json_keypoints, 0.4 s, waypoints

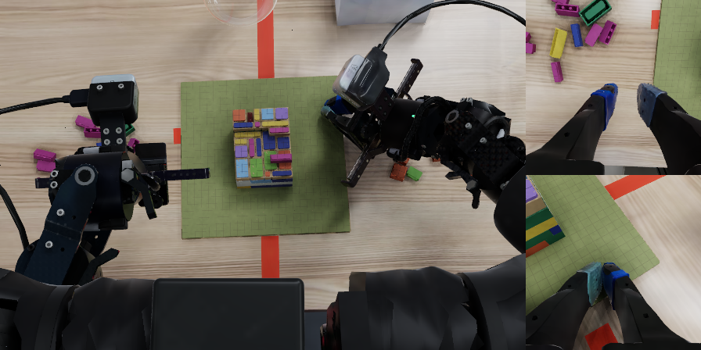R 317 -76 13, 42 67 -61, 85 -52 0, 0. L 229 138 73, 36 0 -93, 3 -100 1, 17. Camera -15 -2 849, 29 1 -96, -3 -100 -1
{"right": {"points": [267.1, -157.0, 86.6, 308.5, -70.9, 13.1, 325.5, -81.4, 13.2]}, "left": {"points": [185.2, 138.6, 184.9, 229.3, 119.7, 73.3, 228.4, 156.9, 72.9]}}

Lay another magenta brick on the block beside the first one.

{"right": {"points": [267.8, -156.1, 87.2, 309.6, -69.9, 14.2, 326.6, -80.5, 14.1]}, "left": {"points": [179.9, 210.7, 162.9, 223.8, 197.7, 50.5, 218.5, 234.6, 50.3]}}
